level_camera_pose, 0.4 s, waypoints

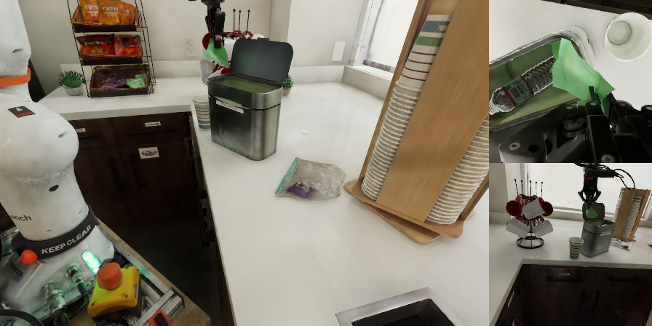R -87 94 855, 7 99 -11, -39 13 91, 10. Camera 406, 1 54 84, 100 -2 0
R478524464507599489461513591010

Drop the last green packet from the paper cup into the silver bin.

R486526455502600497446504584000
